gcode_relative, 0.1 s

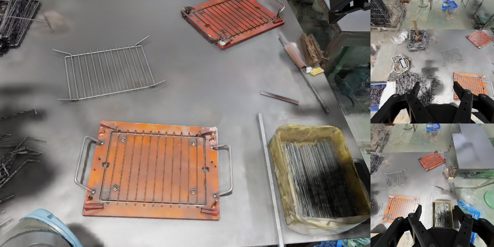R 375 -339 414, 48 -1 -88, -1 -100 1, 88. L 373 339 405, 48 -2 -88, 1 -100 2, 88. Camera -20 -16 695, 57 -10 -81, -7 -99 8

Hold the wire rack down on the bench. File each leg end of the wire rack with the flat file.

T1 G91 G1 X6.7 Y-0.3 Z-4.3 A-0.7 B0.6 C1.3 S87.6
